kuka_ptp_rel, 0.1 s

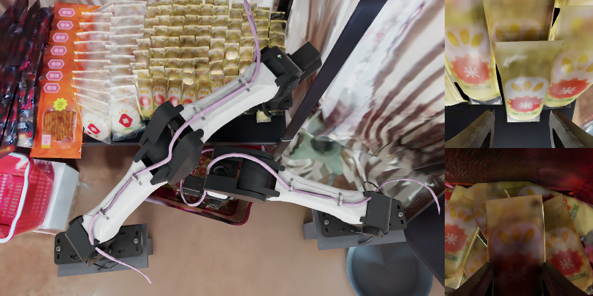R joints 70 166 79 -1 22 91, 179 9 -270, 36 -9 -93, -36 -93 -5, 34. L joints -57 149 138 -72 -10 -55, 311 -116 46, 21 0 -98, -2 -100 0, 43. Camera -25 25 840, 27 -3 -96, -10 -100 0

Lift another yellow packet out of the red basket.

R: PTP_REL {A1 0.86, A2 -3.22, A3 -3.03, A4 -0.65, A5 1.47, A6 0.61}
R: GRIP(31.6)
L: PTP_REL {A1 -0.02, A2 -1.42, A3 1.15, A4 -2.16, A5 0.32, A6 0.04}
L: GRIP(44.1)
